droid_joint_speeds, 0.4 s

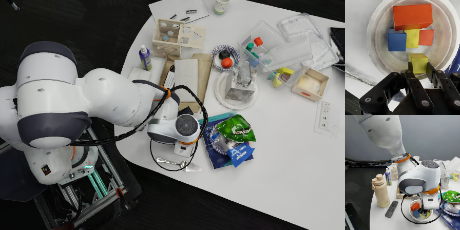R joints -3 17 -19 -144 21 165 53, 439 -206 67, 10 -2 -99, 99 -9 10, 29. Camera 280 -306 1076, 15 23 -96, 84 -55 0

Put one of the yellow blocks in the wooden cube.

[0.20, -0.27, -0.02, 0.15, -0.49, -0.45, 0.56, 1.00]
